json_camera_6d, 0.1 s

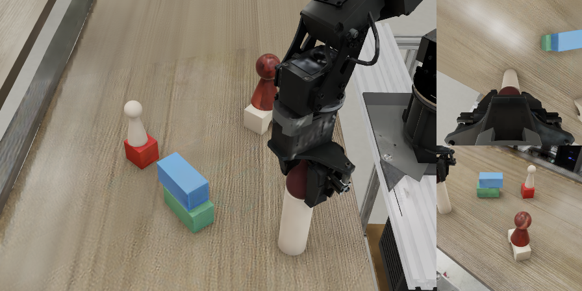R 81 29 481, -1 73 68, -49 -60 63, 31. Camera 460, 0 -72 -69
{"arm": {"position": [0.081, 0.029, 0.481], "rotation": [-0.869, 0.334, -0.364, -0.494, -0.595, 0.634], "gripper": 0.031}}

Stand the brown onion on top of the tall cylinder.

{"arm": {"position": [0.081, 0.030, 0.482], "rotation": [-0.869, 0.339, -0.359, -0.494, -0.596, 0.633], "gripper": 0.050}}
